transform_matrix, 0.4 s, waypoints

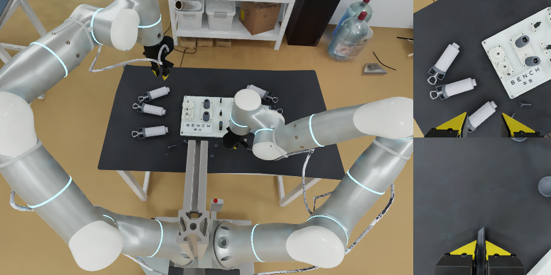R 447 -128 14, 0 0 -100, 75 67 0, 6. L 608 217 309, 0 0 -100, -49 -87 0, 34. Camera -95 20 1034, 49 0 -87, 4 -100 3
right matrix: -0.666 0.746 -0.002 0.447 0.746 0.666 0.003 -0.128 0.003 0.001 -1.000 0.014; gripper: 0.006
left matrix: 0.870 -0.494 0.005 0.608 -0.494 -0.870 -0.004 0.217 0.006 0.002 -1.000 0.309; gripper: 0.034

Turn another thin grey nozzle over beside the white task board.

right matrix: -0.581 0.800 -0.152 0.464 0.773 0.601 0.205 -0.128 0.256 0.002 -0.967 0.133; gripper: 0.000
left matrix: 0.870 -0.493 0.005 0.608 -0.493 -0.870 -0.005 0.217 0.007 0.002 -1.000 0.309
